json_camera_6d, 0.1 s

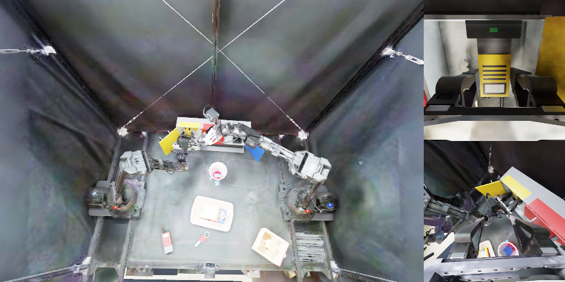R -57 -17 943, -76 15 64, 51 -46 72, 62. L -138 -46 1130, 7 -89 44, -100 -7 2, 40. Camera 1139, 1 -44 -90
{"right": {"position": [-0.057, -0.017, 0.943], "rotation": [-0.407, -0.872, -0.272, 0.513, -0.465, 0.722], "gripper": 0.062}, "left": {"position": [-0.138, -0.046, 1.130], "rotation": [-0.011, 0.443, 0.896, -0.998, -0.067, 0.021], "gripper": 0.040}}

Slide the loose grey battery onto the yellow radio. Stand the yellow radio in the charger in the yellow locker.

{"right": {"position": [-0.057, -0.016, 0.943], "rotation": [-0.407, -0.872, -0.272, 0.513, -0.465, 0.722], "gripper": 0.061}, "left": {"position": [-0.138, -0.045, 1.133], "rotation": [-0.010, 0.441, 0.897, -0.997, -0.069, 0.022], "gripper": 0.000}}
